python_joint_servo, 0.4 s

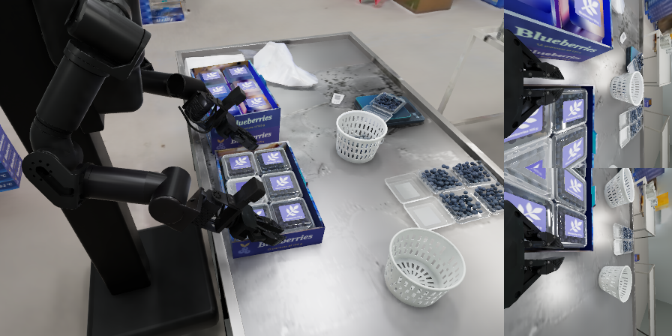R joints 36 -13 -25 -116 -17 31 15, 324 -435 83, 75 -5 -65, -7 -100 0, 20. L joints 7 5 -43 -110 31 40 55, 355 -39 84, 68 -4 -73, -6 -100 0, 21. Camera 108 -979 894, 18 70 -69, 97 -25 0
right.servo_j([0.626, -0.228, -0.437, -2.030, -0.298, 0.533, 0.261])
right.gripper.move(0.020)
left.servo_j([0.125, 0.090, -0.753, -1.918, 0.539, 0.690, 0.953])
left.gripper.move(0.021)

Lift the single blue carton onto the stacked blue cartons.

right.servo_j([0.639, -0.287, -0.401, -1.993, -0.360, 0.489, 0.208])
left.servo_j([0.087, 0.131, -0.793, -1.884, 0.595, 0.635, 0.982])
left.gripper.move(0.020)
